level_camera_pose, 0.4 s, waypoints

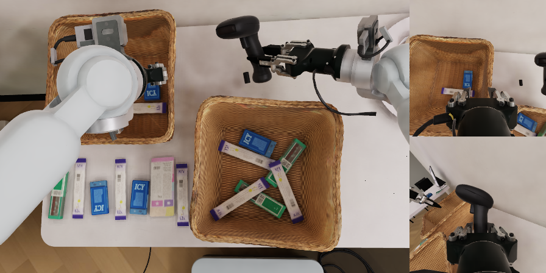R 35 725 288, -87 40 29, 48 52 71, 35. L -182 675 231, -2 94 34, 100 -1 10, 44. Camera 905, -10 98 15, 99 10 0
R509681322413540529548552571035 L454669308498594534600499510044

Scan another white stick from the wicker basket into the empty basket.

R509681322413540529548552571000 L483666284498597526598497518043
